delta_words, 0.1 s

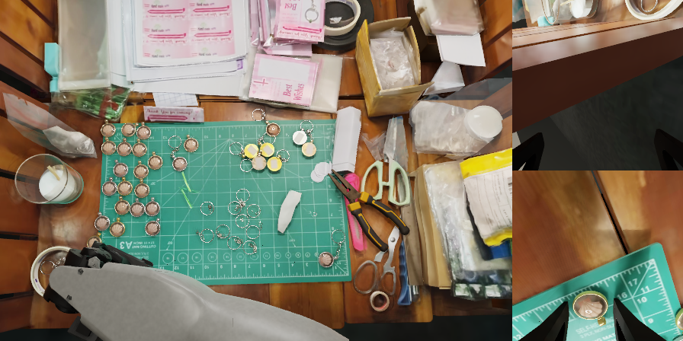R -204 731 -22, 0 100 1, -91 0 41, 35. L -463 599 -89, 1 62 79, 0 79 -62, 89. Camera 744, 2 98 21, 100 -2 0

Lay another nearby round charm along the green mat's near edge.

R left 2 up 18 ccw 4 close 1
